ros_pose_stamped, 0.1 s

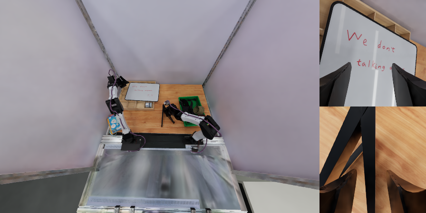R 286 -49 80, 61 47 -64, 61 -79 0, 45. L 603 425 184, 84 -28 -46, 10 -75 66, 56. Camera -166 13 953, 51 2 -86, 2 -100 -1
right_pose: {position: {x: 0.2856, y: -0.0491, z: 0.0798}, orientation: {x: -0.856, y: -0.292, z: -0.404, w: 0.137}}
right_gripper: {position: 0.0453}
left_pose: {position: {x: 0.6026, y: 0.4249, z: 0.1837}, orientation: {x: 0.826, y: 0.213, z: 0.437, w: 0.285}}
left_gripper: {position: 0.0564}

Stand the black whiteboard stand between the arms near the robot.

right_pose: {position: {x: 0.2781, y: -0.0556, z: 0.0843}, orientation: {x: -0.858, y: -0.293, z: -0.400, w: 0.135}}
right_gripper: {position: 0.0456}
left_pose: {position: {x: 0.6026, y: 0.4249, z: 0.1837}, orientation: {x: 0.826, y: 0.213, z: 0.437, w: 0.284}}
left_gripper: {position: 0.0563}
